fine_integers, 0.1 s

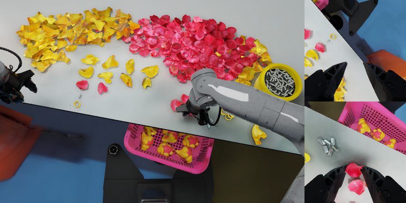R 369 -146 17, -1 1 -100, -21 98 1, 42. L 389 457 132, 0 0 -100, -64 76 1, 43. Camera 129 1 853, 32 1 -95, 1 -100 -1
36907,-14605,1652,3347,-31191,-92,4174,38897,45717,13214,10776,-29505,-82,4301

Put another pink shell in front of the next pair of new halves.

36894,-14604,2086,3363,-31193,-89,0,38878,45719,13198,10804,-29497,-83,4308
